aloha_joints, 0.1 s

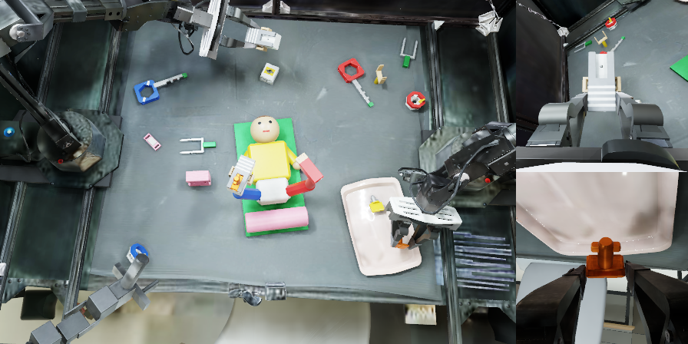R joints 31 -24 68 50 27 83, -196 -301 61, -52 18 -83, -9 -98 -15, 32. L joints 46 5 31 -86 32 -37, 248 54 155, 8 -85 -52, -86 21 -47, 31. Camera -292 25 909, 28 0 -96, 5 -100 1
[0.800, 0.081, 0.537, -1.505, 0.565, -0.652, 0.44, 0.543, -0.424, 1.188, 0.872, 0.466, 1.454, 0.46]

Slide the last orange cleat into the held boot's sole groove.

[0.867, 0.031, 0.585, -1.489, 0.564, -0.667, 0.00, 0.513, -0.480, 1.230, 0.870, 0.387, 1.381, 0.00]
